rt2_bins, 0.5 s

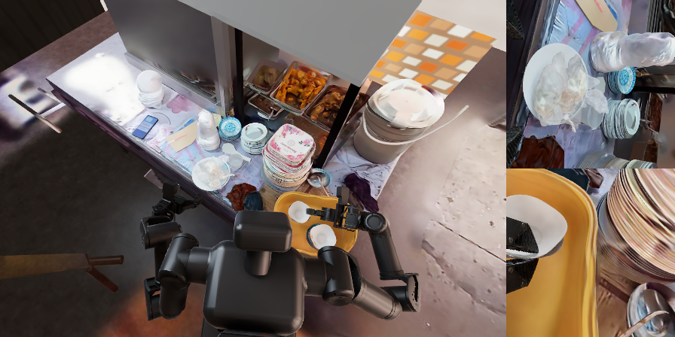R 343 -231 65, 35 54 -77, 12 -84 -53, 4. L 375 316 144, 78 -25 -57, -30 -96 2, 95. Camera -116 13 1275, 48 3 -88, 9 -100 2

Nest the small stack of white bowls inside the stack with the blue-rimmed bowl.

0 121 121 158 128 128 128 255 128 128 128 128 128 128 0
